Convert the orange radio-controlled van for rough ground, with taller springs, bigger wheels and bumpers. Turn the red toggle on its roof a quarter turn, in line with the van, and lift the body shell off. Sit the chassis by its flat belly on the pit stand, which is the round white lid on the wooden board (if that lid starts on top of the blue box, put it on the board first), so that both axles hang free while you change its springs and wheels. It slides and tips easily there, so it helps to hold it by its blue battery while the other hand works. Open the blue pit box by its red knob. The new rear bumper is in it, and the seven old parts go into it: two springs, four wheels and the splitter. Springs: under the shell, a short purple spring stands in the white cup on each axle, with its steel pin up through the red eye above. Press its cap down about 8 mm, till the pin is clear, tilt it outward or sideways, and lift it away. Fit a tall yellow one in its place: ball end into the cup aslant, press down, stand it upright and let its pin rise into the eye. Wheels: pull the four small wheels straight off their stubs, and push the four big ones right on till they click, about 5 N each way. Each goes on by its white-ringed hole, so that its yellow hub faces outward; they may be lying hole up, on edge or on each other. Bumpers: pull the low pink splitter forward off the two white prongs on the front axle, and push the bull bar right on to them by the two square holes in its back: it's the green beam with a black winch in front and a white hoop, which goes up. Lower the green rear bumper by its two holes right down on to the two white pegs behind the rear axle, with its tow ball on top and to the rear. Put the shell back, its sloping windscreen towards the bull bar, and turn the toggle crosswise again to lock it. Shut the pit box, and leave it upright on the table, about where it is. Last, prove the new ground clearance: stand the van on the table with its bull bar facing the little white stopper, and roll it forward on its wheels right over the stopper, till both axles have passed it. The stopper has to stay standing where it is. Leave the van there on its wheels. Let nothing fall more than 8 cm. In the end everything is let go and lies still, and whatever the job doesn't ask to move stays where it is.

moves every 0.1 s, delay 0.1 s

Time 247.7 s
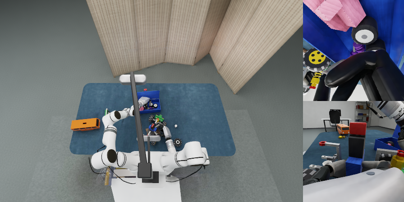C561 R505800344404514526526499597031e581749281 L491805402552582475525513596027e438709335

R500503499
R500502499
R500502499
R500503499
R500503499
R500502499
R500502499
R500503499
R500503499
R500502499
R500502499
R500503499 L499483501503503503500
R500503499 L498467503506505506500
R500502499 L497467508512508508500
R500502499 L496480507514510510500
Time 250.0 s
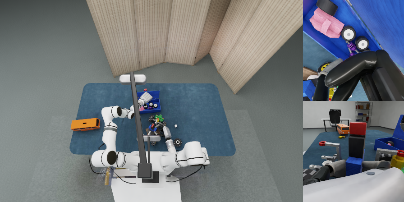C561 R505800344404514526526499597031e581749281 L488789405517599501556490582044e442693338

R500503499 L497487506514511511500
R500503499 L498486507514511510500
R500502499 L497487507513511510500
R500502499 L498487507513512510500
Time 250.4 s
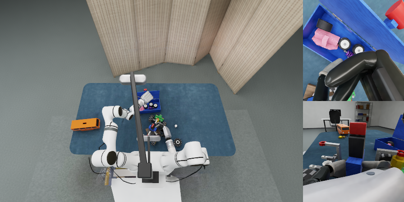C561 R505800344404514526526499597031e581749281 L487784407502598521572485567044e444692338

R500503499 L497487509514511510500
R500503499 L497486511514511510500
R500502499 L497488511513511510500
R500502499 L497488512514511511500
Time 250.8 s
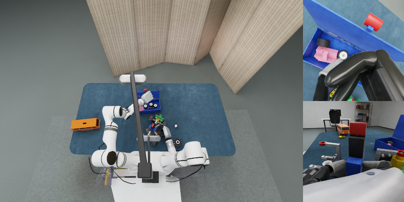C561 R505800344404514526526499597031e581749281 L486779411492592539584485552044e444692338

R500503499 L497488513514511510500
R500503499 L496489514514511510500
R500502499 L495490516513511510500
R500502499 L497491515511509509500
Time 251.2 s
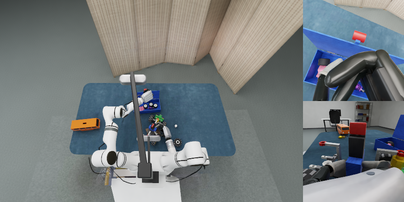C561 R505800344404514526526499597031e581749281 L485775416487581558593490535044e444694338

R500503499 L497492512509507507500
R500503499 L499494509507505505500
R500502499 L498496508505504504500
R500502499 L499496507504504503500
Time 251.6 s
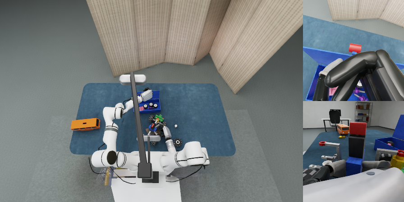C561 R505800344404514526526499597031e581749281 L484772421486572567597495526044e443697337

R500503499 L498497507504504503500
R500503499 L499497507504503503500
R500502499 L499497506504503503500
R500502499 L499497505503503503500
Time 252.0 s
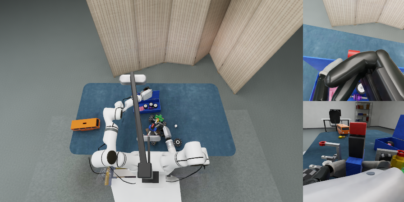C561 R505800344404514526526499596031e581749281 L484771424486568572598498521044e443699337

R500503499 L498499502502502502500
R500503499
R500502499
R500502499
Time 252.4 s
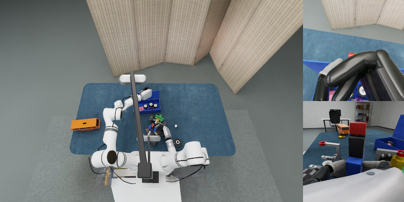C561 R505800344404514526526499596031e581749281 L483770425486566573598499519044e442701337

R500503499
R500503499
R500502499
R500502499
R500503499
R500503499
R500502499
R500502499
R500503499
R500503499 L500503504
R500502499 L499506508
R500502499 L497508508
R500503499 L497507506
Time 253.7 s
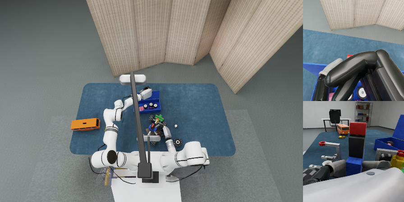C561 R505800344404514526526499596031e581749281 L483771426487566574598499518044e442704337

R500503499 L498506505
R500502499 L498506505
R500502499 L498506506
R500503499 L498505505
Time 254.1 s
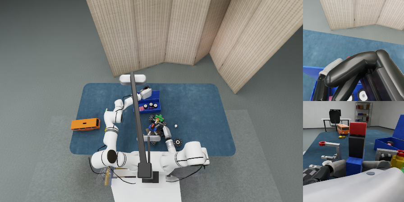C561 R505800344404514526526499596031e581749281 L483773429487566574598499518044e442709335

R500503499 L499503502500499500495
R500502499 L499501501500499500495
R500502499 L500500501500499500495
R500503499 L500499501500500500495
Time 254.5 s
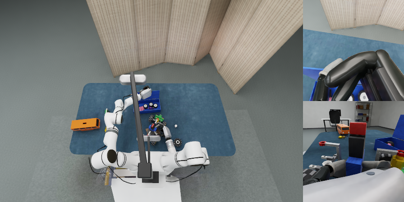C561 R505800344404514526526499596031e581749281 L482775429486566574598500519044e441712335

R500503499 L500499501500500499495
R500502499 L500500501500500500495
R500502499 L500502499499500500495
R500503499 L500501499500500500495
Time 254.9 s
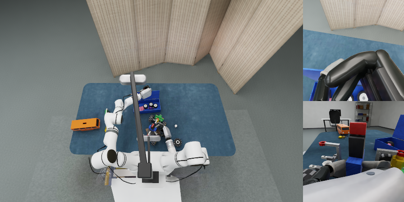C561 R505800344404514526526499596031e581749281 L482774430487566574598499519036e441712335

R500503499 L500499500500500500495
R500502499 L500498501500500500495
R500502499 L501498501500500500495
R500503499 L500499500500500500495
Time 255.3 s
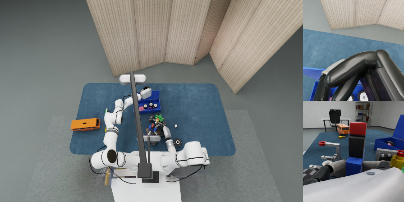C561 R505800344404514526526499596031e581749281 L482775429486566574598499519027e441712335

R500503499 L499500500500500500495
R500502499 L500500500500500500495
R500502499 L500500501500500500495
R500503499 L500500501500500500495
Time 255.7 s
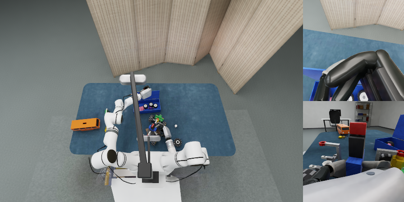C561 R505800344404514526526499596031e581749281 L482775429487566574598499519026e441712335

R500503499 L500499500500500500509
R500502499
R500502499
R500503499
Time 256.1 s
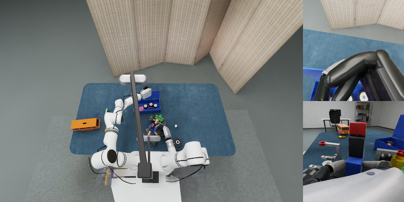C561 R505800344404514526526499596031e581749281 L482775429486567573598500519026e441711335

R500503499
R500502499
R500502499
R500503499
R500503499
R500502499
R500502499
R500503499
R500503499
R500502499 L501497486
R500502499 L502494471
R500503499 L504495474
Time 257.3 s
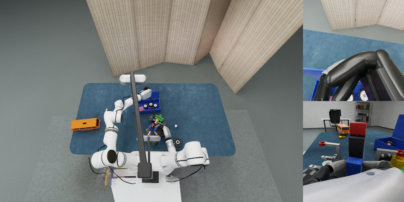C561 R505800344404514526526499596031e581749281 L482774426486565574598501518026e442707336

R500503499 L504500474
R500502499 L504502468
R500502499 L504503473
R500503499 L504507474
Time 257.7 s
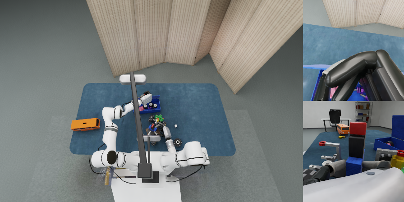C561 R505800344404514526526499596031e581749281 L483774414486566574598501519026e442698337

R500503499 L504511470
R500502499 L504510475
R500502499 L504515476
R500503499 L505520472
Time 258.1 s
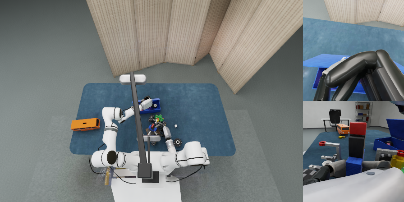C561 R505800344404514526526499596031e581749281 L484777405486566574598500519026e442698337

R500503499 L504520475
R500502499 L504524477
R500502499 L503527479
R500503499 L503526480
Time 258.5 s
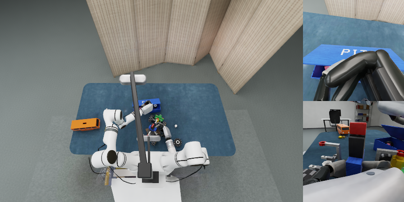C561 R505800344404514526526499596031e581749281 L485783398486565575598500519026e442703337

R500503499 L501522487
R500502499 L501520491
R500502499 L501520491
R500503499 L500516492
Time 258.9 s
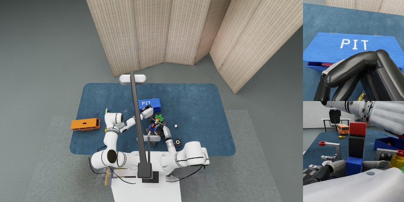C561 R505800344404514526526499596031e581749281 L486793392487566574598499519026e442712335

R500503499 L500513494
R500502499 L500512495
R500502499 L500511496
R500503499 L499511497e493510496
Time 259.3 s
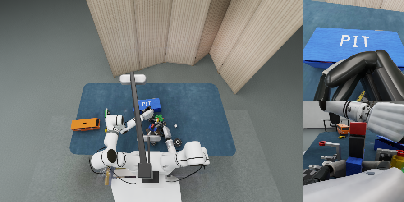C561 R505800344404514526526499596031e581749281 L486797391487566574598499519026e442716333

R500503499 L499511497e493510496
R500502499 L500511497
R500502499 L500508497
R500503499 L499505498
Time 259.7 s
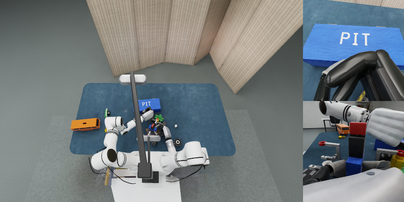C561 R505800344404514526526499596031e581749281 L487800390487566574598499518026e440719332

R500503499 L499504498
R500502499 L499503498500500500528
R500502499 L499503498500500500528
R500503499 L500503497500500500513
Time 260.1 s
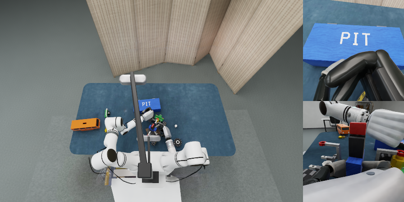C561 R505800344404514526526499596031e581749281 L486800390487566574598499519036e440720331

R500503499 L501502497
R500502499
R500502499
R500503499
R500503499
R500502499
R500502499
R500503499
R500503499
R500502499
R500502499
R500503499
R500503499
R500502499
R500502499
R500503499
R500503499
R500502499 L500491489
R500502499 L500482478499499500500
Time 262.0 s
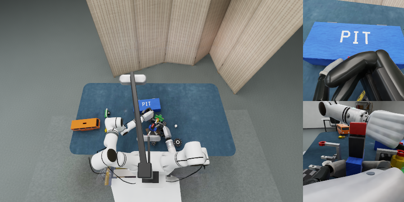C561 R505800344405514526526499596031e581749281 L486801390487566574598499519042e440721331

R500503499 L487473474494497499500
R500503499 L471470473491496499500
R500502499 L465478479493496500500
R500502499 L468490482494497500500
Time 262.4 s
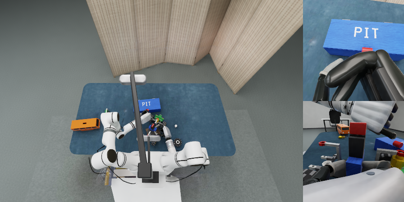C561 R505800344405514526526499596031e581749281 L480792379484571569598501522042e437709335

R500503499 L468496483494497500500
R500503499 L480497491496498500500
R500502499 L480500492497498500500
R500502499 L473503489496498499500e478499495
